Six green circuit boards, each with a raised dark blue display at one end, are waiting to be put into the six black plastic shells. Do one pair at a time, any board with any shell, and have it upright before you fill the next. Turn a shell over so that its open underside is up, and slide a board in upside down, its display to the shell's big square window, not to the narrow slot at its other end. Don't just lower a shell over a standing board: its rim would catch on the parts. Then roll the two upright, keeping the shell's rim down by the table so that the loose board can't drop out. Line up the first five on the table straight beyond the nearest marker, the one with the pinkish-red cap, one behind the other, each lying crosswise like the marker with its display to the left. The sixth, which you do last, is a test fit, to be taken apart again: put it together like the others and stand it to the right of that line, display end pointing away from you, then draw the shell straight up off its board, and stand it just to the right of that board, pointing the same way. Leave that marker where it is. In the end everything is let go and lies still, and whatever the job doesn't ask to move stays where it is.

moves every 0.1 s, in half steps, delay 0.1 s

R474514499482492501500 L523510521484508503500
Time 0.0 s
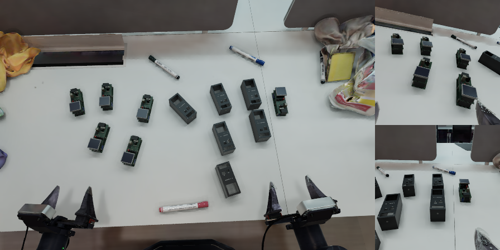C568 R565651271484512598599500517088 L430656265508518598597477496088

R450528496462484502500 L546522542468516507500
R422540493444480500500 L571514569459522516500
R406550492432482493500 L584510588453526524500
R402556492433488483473 L586516590453522530468
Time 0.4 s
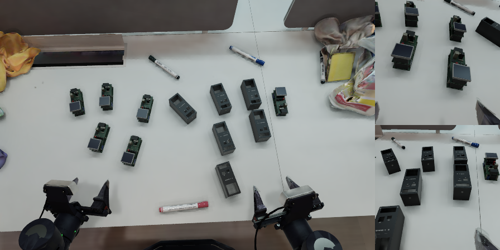C568 R550660269471546584595506530088 L443664276519552583598483488088

R408554492437494475473 L581524580454518534468
R432542493455500476486 L558524557465512532481
R454530494471502481500 L538518540475508527500
R482514497486504489500 L517508521487504515500
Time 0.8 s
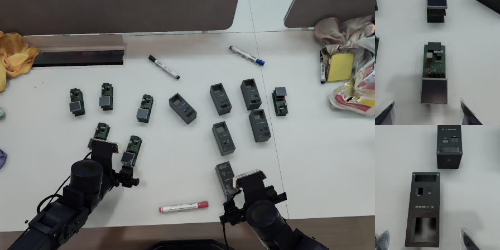C568 R535669267477575562594501534062 L456669288514575564598498481057

R498502500496504496500 L504500508496502506500
R504496502 L498494504
R502496504 L500492506
R502496504 L502492506
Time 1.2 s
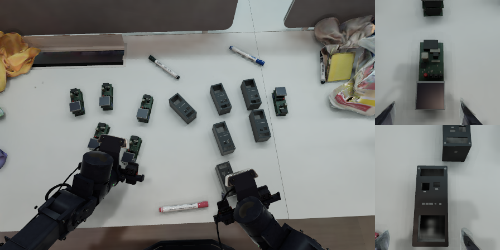C568 R534670267478577560594501533062 L457670288513578562598500480057

R504496504 L502492506
R504496502 L502494506
L502496506
L502496504
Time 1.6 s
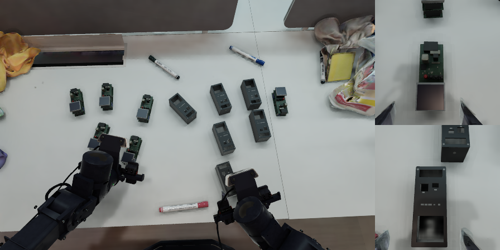C568 R534669267479577561595500532062 L457669289513577562598500480057

hold
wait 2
R498516506 L502516506
R497534512500502500500 L505536512502500498500
R495548516 L505552512
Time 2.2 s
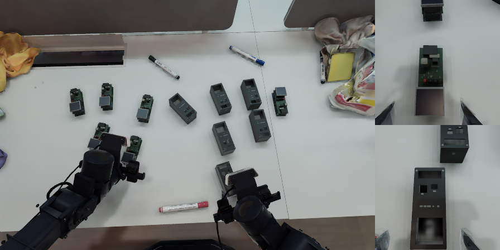C568 R534672268480577561595500531062 L457672290513576563598500480057

R493548516 L503552514
R491536512 L501538512
R490526508 L502528508
R492514504502496502460 L502516504502502500460
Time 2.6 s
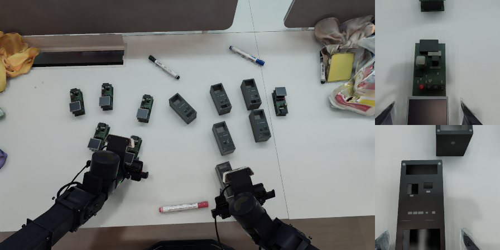C568 R534679271481576562595499530062 L458680292513576564598500480057

R494508500500496502460 L502510500500502500460
R496504498500498502460 L500506498498500500460
R496506498500498500461 L498506496498500500467
R502480498494500500461 L496478496496502502467
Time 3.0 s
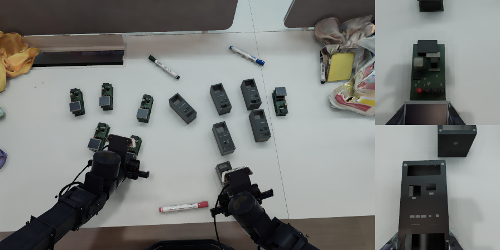C568 R534680271481576562595500530039 L458680293513576564598500480034

R506454498488502499461 L494452494494502506466
R524442499460514502490 L480424489483510529490
R542450496434526501490 L467416483472518551490
R551468486422534505490 L451440472459526564490
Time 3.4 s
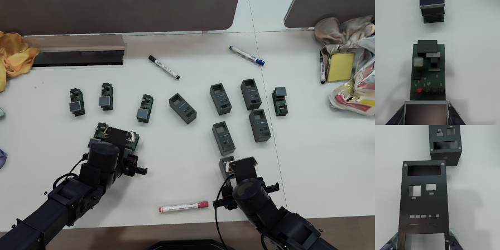C568 R538667274485589543598508517039 L455665293502583555594517471034

R549482478418538508490 L446468464451530570490
R545486478421544515490 L444484459447534572490
R541484480425548519490 L446480464447538570490
R537482480429552523490 L445478468447540566490
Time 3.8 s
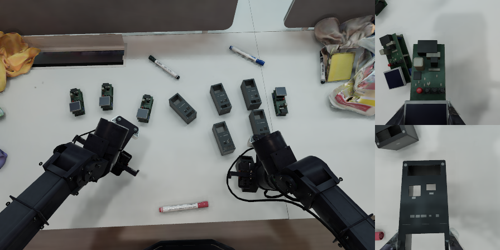C568 R548664274484599503597517480039 L447659290474591531572540444034

R531480479431554525490 L445478468445542564490
R527478481433556529490 L445476468441544561490
R525478481435558531490 L445476468439544559490
R525480485438562533490 L445482468438544555490
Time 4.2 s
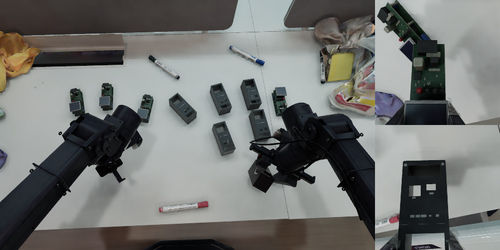C568 R554661274466592478582516445039 L440656286450586513543537418034

R521480487442562535490 L445484470438546555490
R518498491446562536490 L451516474440542549490
R514514495448560536490 L457544478440538543490
R506532496463542526490 L471558487459524528490
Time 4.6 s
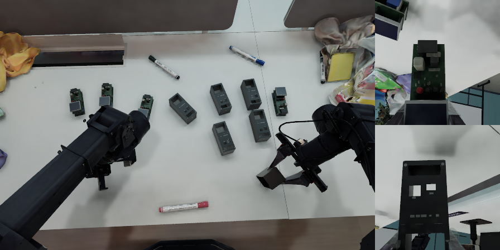C568 R560662274439573470550506414039 L432661283429570500511511401034

R498538498477526517490 L482552491477512517490
R492530500489512512490 L488534497490504510490
R494520500494508508490 L490522496494502508490
R492506498496504506508 L490506494496502506508
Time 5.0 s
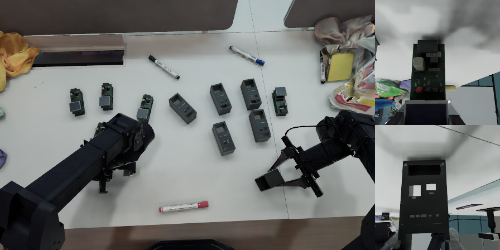C568 R561669274432567470541501409039 L431670283425566497507503400034

R492502496498502506500 L492498494496502506500
R492502496498502506524 L492498494496502504524
R494502496496500504524 L490498494496500504524
R494500494500500492514 L490498494496500490515
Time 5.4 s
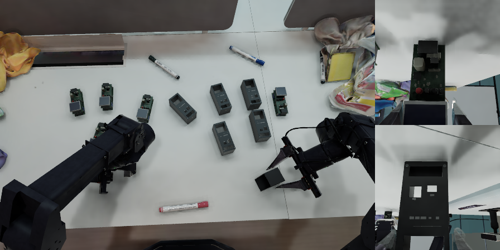C568 R561670275431566471540501408061 L431671283425566498506503400055

R492498494507500480500 L490498492497502476500
R494498496518502457500 L496502496500502450500
R496502498523504441500 L498506498501502432500
R498504500527506433500 L500508500501504422500
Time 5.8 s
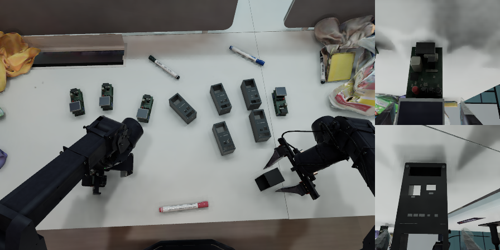C568 R559670273454587481542502409063 L429671282451587499507503400057

R502508502527508429500 L504510500502506418500
R504506504529508429500 L508510500502506416500
R504506504529508429500 L510508500504508416500
R506504502531508427500 L512504499506508416500
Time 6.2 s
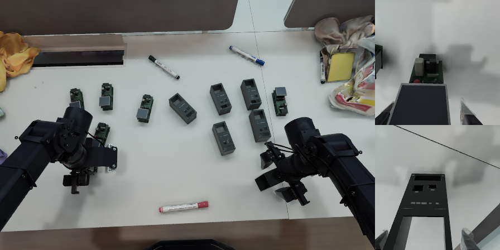C568 R558671273492600497542500409063 L427672282494600500508501400057

R508502502533508427500 L512502497506508414500
R510500502533508427500 L514500497506506412500
R510498502533508425500 L516500495504506412500
R512498499533508425500 L514496493504506412500
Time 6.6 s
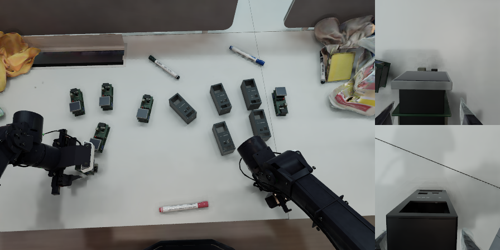C568 R557672273537591517542499409063 L426674282545589504508500400057

R512492499535506425500 L514490497508506412500
R512488501533506433500 L514486497508504420500
R510488500529504439500 L512484497507502428500
R510486502520504463500 L512482499504500454500
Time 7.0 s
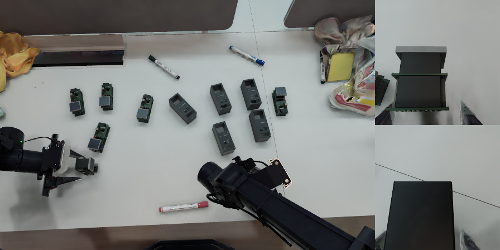C568 R557673273571564530540499408063 L426675282581558504505500400057

R510486500511502484500 L512482499503498478500
R508488502504500494500 L510482502502498490500
R508492502 L508486500500498492500
R508492500 L508486500498496494500
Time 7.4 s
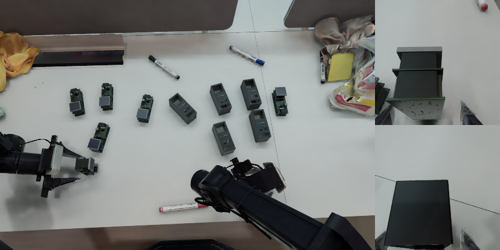C568 R558672273574559532539501408063 L426674282585553504504502400057

R508492500 L508488500498496494500
R506494500 L506490500
R504496500 L504492500
L502496500
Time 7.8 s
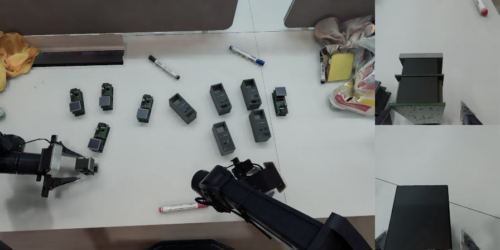C568 R559671273575557533540500408063 L427673282586551505506501400057

hold
hold
hold
R502498502500500500460
R504496504500498500460
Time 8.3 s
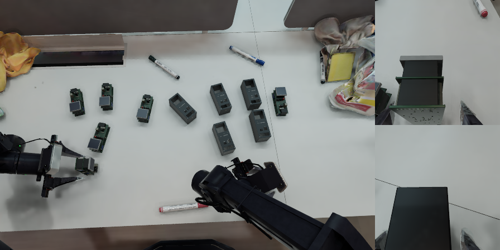C568 R559671273575557533540500408049 L427673282586550506506501400057

R504496502500498500460
R502500502500498500461
R500474502500498500461
R498446502500498500461
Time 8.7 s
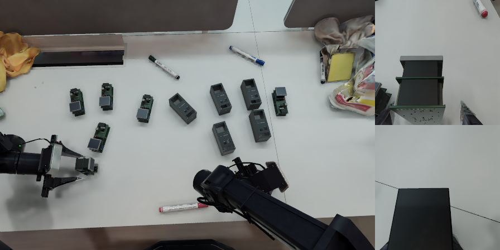C568 R559670273575557533540500408039 L427673282586550506506501400057

R462448508507508522490
R425470515514518543490
R391494515517530565490
R379504517515534573490
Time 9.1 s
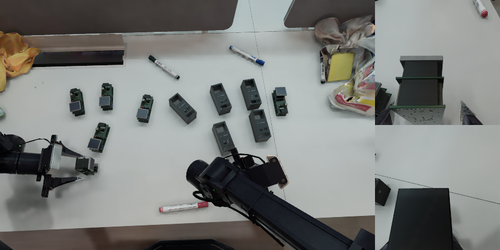C568 R548661277563570533529517406039 L427673282586550506506501400057

R369514518513536579490
R363514520510536583490
R357514522506534584490
R353512526504530586490
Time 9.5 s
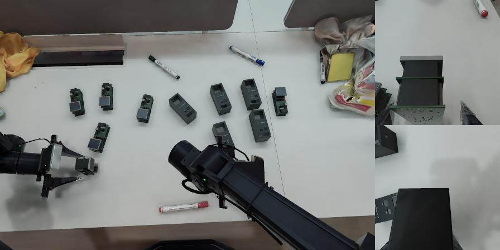C568 R524662281529591529495531405039 L427673282586550506506501400057

R349512527502528586490
R345510529500526590490
R340510531496520592490
R336510533494516592490
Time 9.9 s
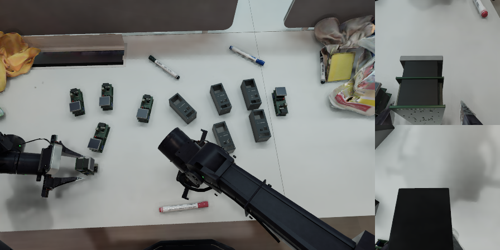C568 R498665286483595528464521409039 L427673282586550506506501400057

R361520528493508576490
R387528521495504562490
R431542513498500538490 L498500502500500498460
R462548508499498522490 L496498506498500498460
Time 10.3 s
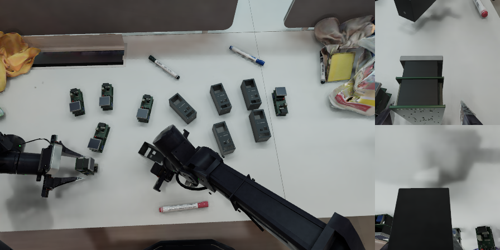C568 R480674289454585527454503411039 L427673282586550506506501400044

R478534505501498512490 L498500504498500498460
R482520503502498510490 L500504500498500500467
R482506503502498510508 L510484498494508506467
R484504501500496508500 L518466499489516514466
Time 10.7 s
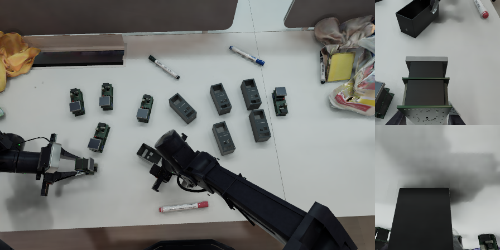C568 R479679290452583527453502412039 L427672283586551504505500400034

R486502499500496506518 L536462498483534533490
R488504499500496504518 L548468496478544549490
R488458497500496506511 L554476494485546561490
R488414497502496506500 L550482494493542568490
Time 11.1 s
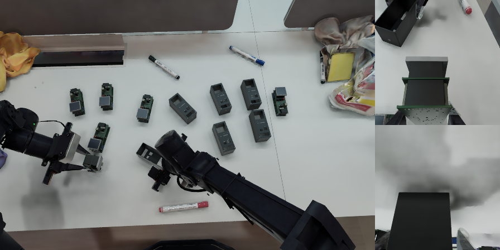C568 R479679290452584527453501411057 L437665284567571478479490403034

R526408499518476495500 L544484498505534570490
R564430501535456486500 L544486502511530571490
R598464504545444472500 L544484510521526571490
R606474507552436466500 L545484514525524571490
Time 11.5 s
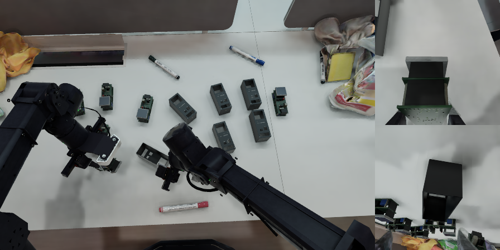C568 R490666290453583531473519406057 L449662283524593472462483409034

R606474509554432462500 L549482516533518570490
R606476511554432460500 L549482518537516568490
R608478509552434456500 L553480522547512564490
R610478509552434454500 L553482524553510562490
